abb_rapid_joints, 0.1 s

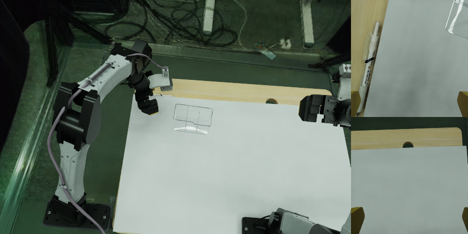R joints -13 76 98 -83 -5 -10, 275 -358 323, 50 -2 -87, -2 -100 1, 94. L joints -18 130 106 -62 22 56, 415 111 55, -5 -37 -93, -96 -23 14, 93. Camera -50 4 923, 42 2 -91, 8 -100 1
T_ROB_R: MoveAbsJ [-13.1,75.9,98.2,-82.8,-5.1,-10.3], vmax, fine, tool0;
T_ROB_R: g_MoveTo 94.0;
T_ROB_L: MoveAbsJ [-17.9,130.2,106.1,-61.8,21.9,56.1], vmax, fine, tool0;
T_ROB_L: g_MoveTo 93.3;

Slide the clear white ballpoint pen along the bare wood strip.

T_ROB_L: MoveAbsJ [-16.9,131.8,105.8,-61.5,25.6,59.8], vmax, fine, tool0;
T_ROB_L: g_MoveTo 94.0;
